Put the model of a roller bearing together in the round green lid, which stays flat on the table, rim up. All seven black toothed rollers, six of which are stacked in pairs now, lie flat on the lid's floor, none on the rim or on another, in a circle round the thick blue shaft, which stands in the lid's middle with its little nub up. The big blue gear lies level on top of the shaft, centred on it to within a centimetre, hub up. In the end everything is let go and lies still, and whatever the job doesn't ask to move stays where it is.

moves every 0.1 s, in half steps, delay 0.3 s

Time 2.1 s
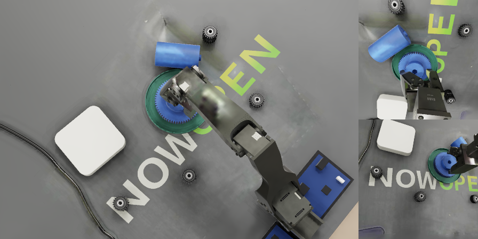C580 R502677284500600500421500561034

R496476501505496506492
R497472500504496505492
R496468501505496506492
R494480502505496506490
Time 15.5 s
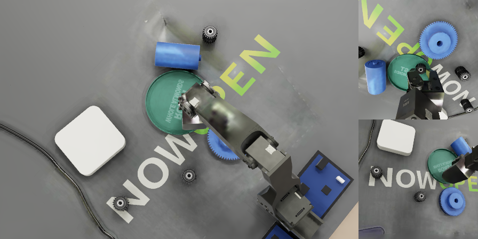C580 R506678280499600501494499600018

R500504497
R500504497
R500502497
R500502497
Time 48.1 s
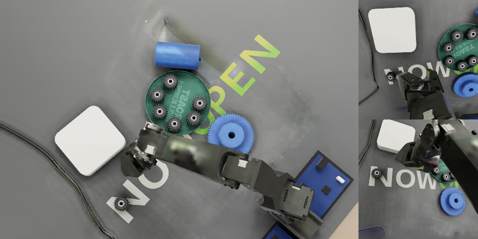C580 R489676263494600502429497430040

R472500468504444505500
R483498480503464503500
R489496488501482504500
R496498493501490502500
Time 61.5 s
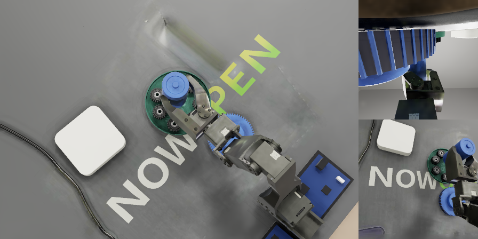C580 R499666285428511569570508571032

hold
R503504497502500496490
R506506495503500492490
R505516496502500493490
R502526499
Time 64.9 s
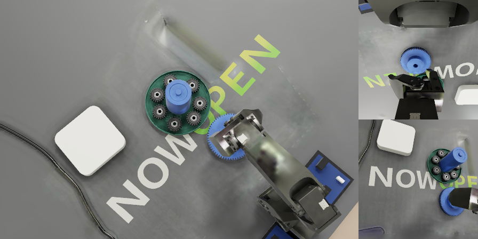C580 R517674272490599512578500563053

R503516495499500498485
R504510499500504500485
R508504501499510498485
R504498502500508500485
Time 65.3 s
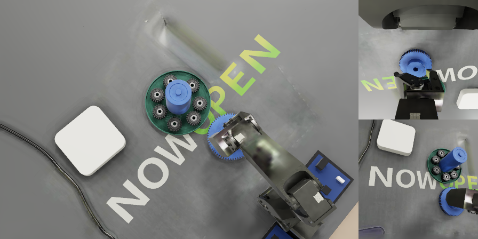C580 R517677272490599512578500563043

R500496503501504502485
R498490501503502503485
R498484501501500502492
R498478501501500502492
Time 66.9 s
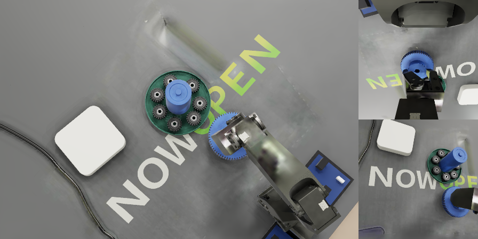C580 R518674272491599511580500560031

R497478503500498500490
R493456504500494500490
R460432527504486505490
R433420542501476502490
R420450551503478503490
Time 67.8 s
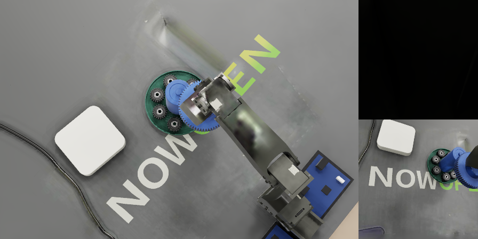C580 R506660280490599510572500569031

R497504500
hold
R499506498
R499506498
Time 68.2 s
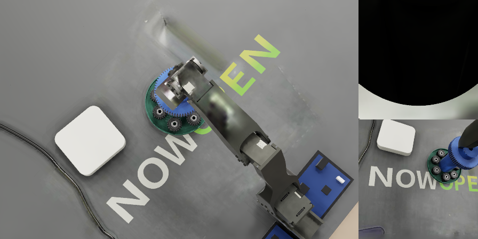C580 R501661284489599511570500572031

R497504500
hold
hold
R503500503500502500490
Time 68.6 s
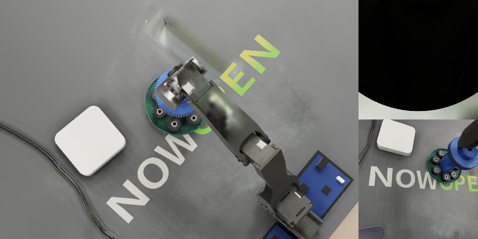C580 R501662283489599510570500572031

R504502507499504498490
R502500506501504502490
R500498506
R503504503
R503506503
R503508503
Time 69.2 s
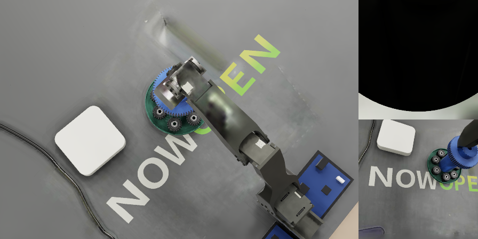C580 R500662284489599511569500572031

R501504502
hold
R503502503
R503502503
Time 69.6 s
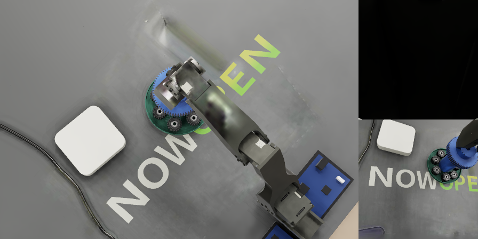C580 R500662284489599511569500572031

hold
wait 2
R502498499
R503496497497500497490
R503496497
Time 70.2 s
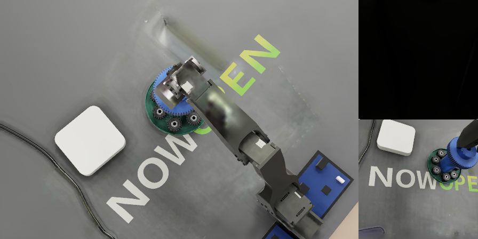C580 R501662284489599511570500572031

R500494500
hold
hold
hold
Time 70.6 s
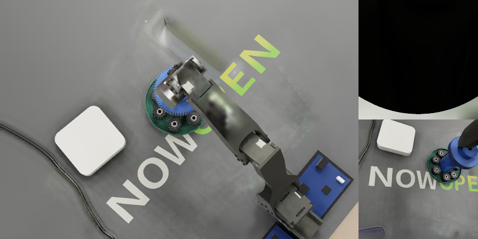C580 R501662284489599511570500571031

hold
R497500500501498502490
R493500498503496503490
R495502497
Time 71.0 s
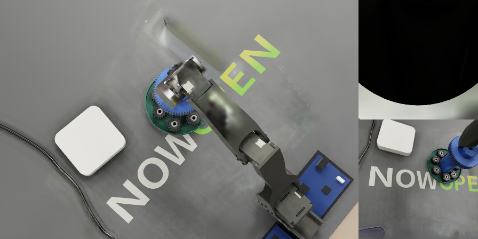C580 R501661284489599511570500571031

R499504498
R499508498
R499508498
R499504498
hold
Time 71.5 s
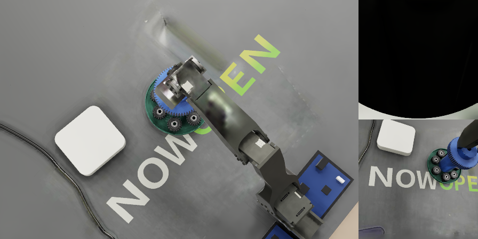C580 R501662284489599510570500571031

hold
hold
R500498497501498502536
R502496496499498498536
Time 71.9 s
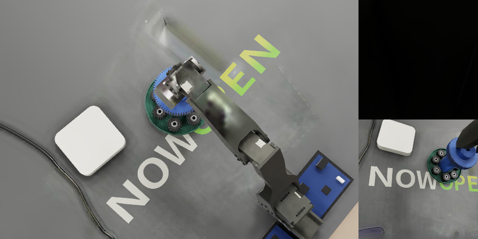C580 R500663284489599511570500571031

R506486498497502497531
R508478501496504495516
R541484496508520509505
R575496488520536517500
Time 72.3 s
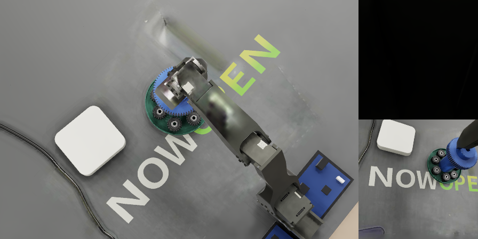C580 R501662284489599511570500571056

R586514480517542514500
R582528479514546509500
R556528483507534505500
R528520489499516498500
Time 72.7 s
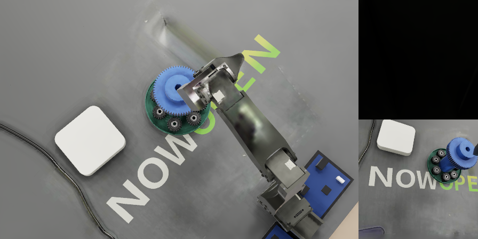C580 R509658283483596522579500562066

R513508497499508498500
R504502499
hold
hold
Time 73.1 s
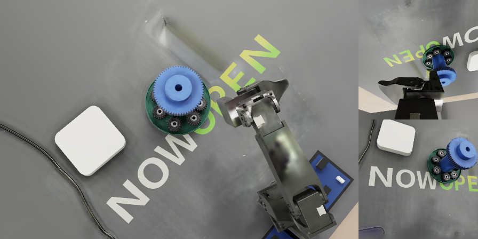C580 R519662281484594531589500545066

hold
hold
hold
hold
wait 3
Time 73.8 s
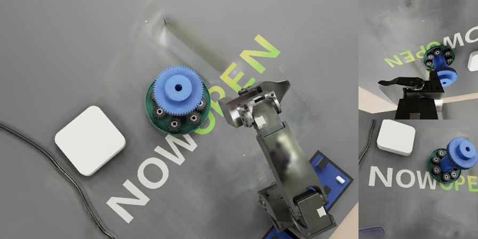C580 R519662281485594531590500544066

hold
hold
hold
hold
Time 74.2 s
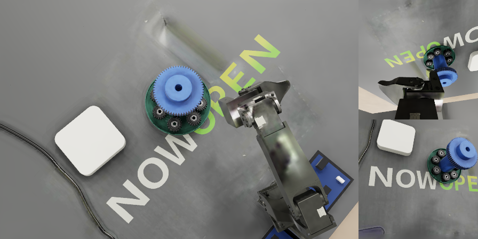C580 R519662281485594531590500544066

done
